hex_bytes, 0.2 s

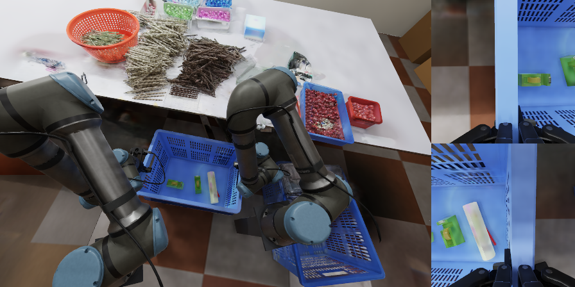R 245 993 318, -7 100 1, 98 7 -16, 5. L -326 993 296, 10 99 13, 98 -7 -17, 6. Camera 739, 8 89 44, 100 -9 0

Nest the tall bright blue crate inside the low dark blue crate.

80380381D800800800FF07FB800817800800800FF3
